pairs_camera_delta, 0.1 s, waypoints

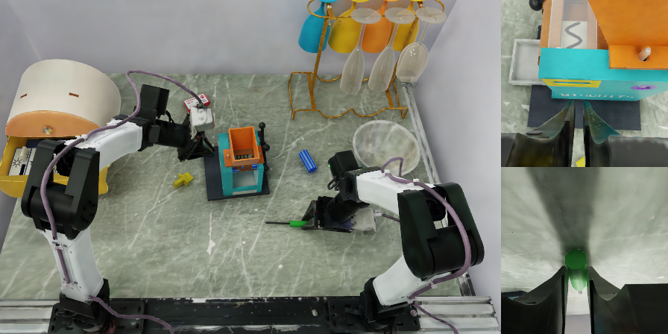R 147 144 1025, -28 50 82, -4 85 -53, 15. L -100 -42 1021, 86 13 49, 16 84 -52, 7. Camera 960, 3 -52 -85

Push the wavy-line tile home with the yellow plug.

R: position x=+0 y=+0 z=+0 rotation rx=+0.4 ry=-0.3 rz=-0.1 grip=-15 | L: position x=-65 y=+28 z=+7 rotation rx=-5.9 ry=-21.8 rz=-12.6 grip=-1
